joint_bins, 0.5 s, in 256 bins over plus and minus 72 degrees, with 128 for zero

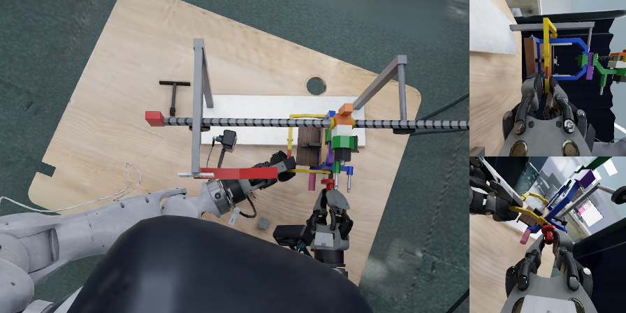R joints -108 -54 55 -102 -114 35 -7, 332 -140 167, 94 33 -4, 26 -67 69, 16. L joints 76 -71 -28 -75 -14 -32 13, 363 -46 147, 73 -68 2, -2 1 100, 8. Camera 193 9 1092, 15 6 -99, 37 -93 0

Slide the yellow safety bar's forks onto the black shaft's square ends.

128 128 128 128 128 128 128 0 127 128 128 127 127 132 126 0
